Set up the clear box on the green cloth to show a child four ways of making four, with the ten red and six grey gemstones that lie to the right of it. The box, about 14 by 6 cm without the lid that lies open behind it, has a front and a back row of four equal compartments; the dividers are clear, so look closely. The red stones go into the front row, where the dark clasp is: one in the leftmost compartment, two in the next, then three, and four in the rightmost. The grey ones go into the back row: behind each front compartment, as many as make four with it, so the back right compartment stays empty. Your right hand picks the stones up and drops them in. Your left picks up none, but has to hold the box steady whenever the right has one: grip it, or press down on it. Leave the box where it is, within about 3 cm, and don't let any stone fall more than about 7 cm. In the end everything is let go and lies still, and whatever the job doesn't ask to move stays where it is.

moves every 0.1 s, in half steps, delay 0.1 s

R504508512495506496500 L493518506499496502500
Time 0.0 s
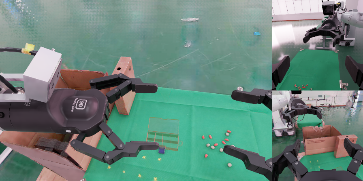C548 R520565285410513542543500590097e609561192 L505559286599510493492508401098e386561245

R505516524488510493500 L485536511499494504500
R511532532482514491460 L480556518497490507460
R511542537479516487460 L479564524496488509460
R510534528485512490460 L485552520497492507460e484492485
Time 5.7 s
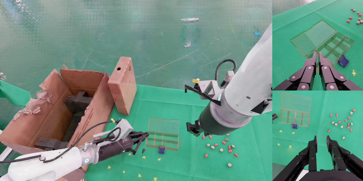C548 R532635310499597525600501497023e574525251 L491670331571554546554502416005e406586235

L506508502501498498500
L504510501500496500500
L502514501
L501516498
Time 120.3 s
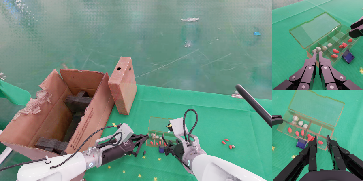C548 R514677324488583555598501519022e571575232 L491676333570552549556502417005e413589237

R529486499496508500500 L497512492
R559488498493516501500 L497512492
R555492498493516501500 L497512492
R552496495493516501500 L497512492
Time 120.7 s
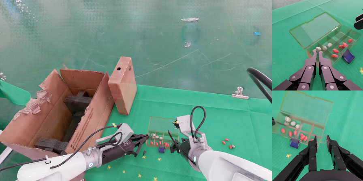C548 R523676323492585553599502511022e573572233 L491676333570552549556502417005e413589237

R560498496490518503500 L497512492
R575500496491520501500 L497512492
R572500497491520501500 L497512492
R571502494489520500500 L497512492
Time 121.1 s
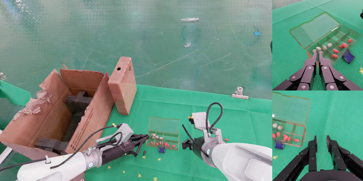C548 R536675322498588548600503498022e576569234 L491676333570552549556502417005e413589237

R572500497491520501500 L497512492
R571504496490520503500 L497512492
R572506497490520503500 L497512492
R564504498491520501500 L497512492
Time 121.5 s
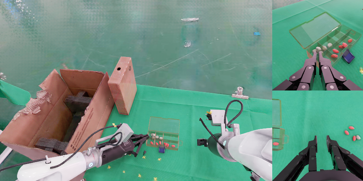C548 R554676322505591541598503482022e579566235 L491676333570552549556502417005e413589237

R539504499496514500500 L497512492
R526506500495510502500 L497512492
R526510500495510502500 L497512492
R526508504497510501500 L497512492
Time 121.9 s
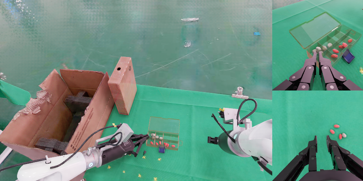C548 R561678321508593537597501474022e579564236 L491676333570552549556502417005e413589237

R514508503497506501500 L497512492
R512506503497504501500 L497512492
R507504503499504504500 L497512492
R507504503499506504500 L497512492
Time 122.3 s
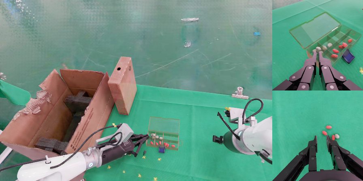C548 R565679321509593535596501471022e578564237 L491676333570552549556502417005e413589237

R509502504 L497512492
R507502503499504502500 L497512492
R506504502 L497512492
L497512492
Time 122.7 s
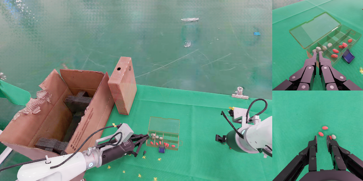C548 R568680321510594534595501468022e578563237 L491676333570552549556502417005e413589237

R495500502e497492507 L497512492
R495500502e497492507 L497512492
L497512492
L497512492
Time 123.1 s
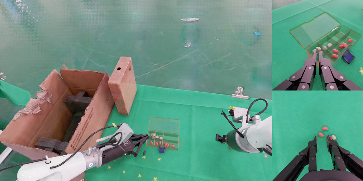C548 R567680321510594534595502468022e578563238 L491676333570552549556502417005e413589237

L497512492
L497512492
L497512492
R500516504 L497512492
R502532512 L497512492
R501532509 L497512492
R497524507 L497512492
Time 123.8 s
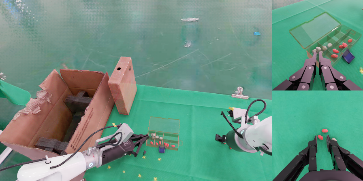C548 R568684323510594534595502468022e575564238 L491676333570552549556502417005e413589237

R498516506 L497512492
R497510503 L497512492
R497504501498502499478 L497512492
R498502499498502499478 L497512492
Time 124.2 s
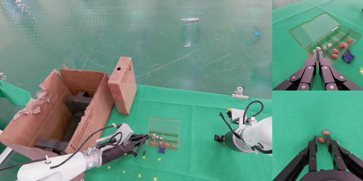C548 R569686324510594534595501467013e573565239 L491676333570552549556502417005e413589237

R494502498499500502488 L497512492
R499502497500500500488 L497512492
R501502496500500500488 L497512492
R493484497 L497512492
